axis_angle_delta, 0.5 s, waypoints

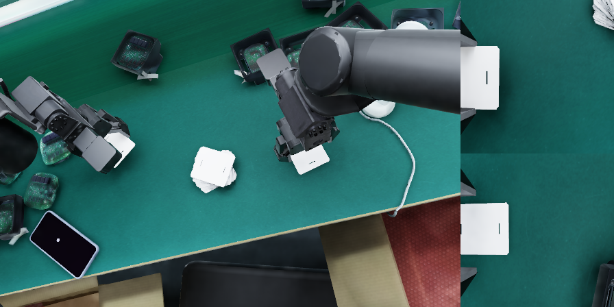R 369 -168 35, 0 0 -100, 46 -89 0, 77. L 366 237 57, 0 -1 -100, -79 62 -1, 65. Camera 156 -200 730, 27 25 -93, 7 -97 -24

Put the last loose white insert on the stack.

right position: 0.0 0.0 0.0; gripper: 7.7
left position: -0.1 0.2 0.0; rotation: 0.75 0.22 0.62 0.5; gripper: 5.7
